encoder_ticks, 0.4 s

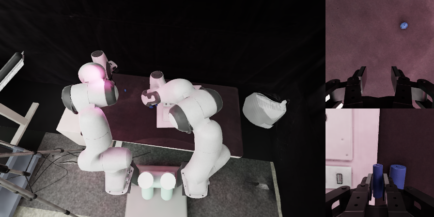R joints 37 19 -7 -127 6 147 155, 480 29 92, 1 2 -100, -10 100 2, 13. L joints 5 26 8 -112 -6 139 13, 609 387 115, 2 -1 -100, -66 -75 -1, 36. Camera -163 -20 1209, 47 0 -88, 3 -100 2
2469,2269,1968,602,2112,3725,3815,13,2107,2345,2139,774,1977,3626,2200,36

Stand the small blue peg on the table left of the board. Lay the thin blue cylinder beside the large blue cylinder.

2553,2354,1931,730,2134,3663,3874,0,2145,2316,2133,742,2004,3620,2351,36
